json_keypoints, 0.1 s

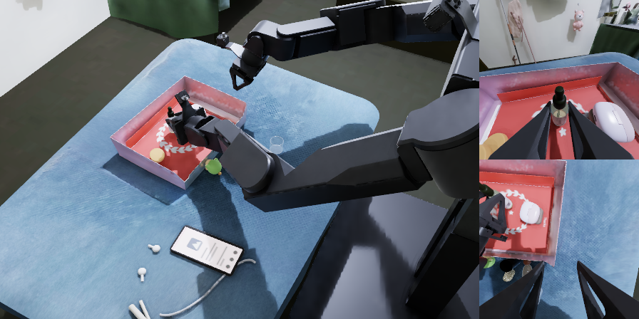R 542 -154 129, 34 2 -94, 2 -100 -1, 51. L 673 4 56, 91 -26 -33, -27 -96 0, 26. Camera 75 741 928, 31 -59 -74, -88 -47 0
{"right": {"points": [500.9, -155.5, 242.0, 540.8, -118.3, 129.4, 542.5, -189.0, 128.9]}, "left": {"points": [563.9, 34.7, 95.6, 666.7, -18.3, 56.2, 679.3, 26.3, 56.3]}}

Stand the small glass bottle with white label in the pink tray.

{"right": {"points": [501.0, -155.3, 242.1, 540.8, -118.2, 129.6, 542.4, -188.6, 129.0]}, "left": {"points": [566.2, 32.4, 91.0, 670.8, -13.7, 50.1, 679.9, 21.0, 50.2]}}
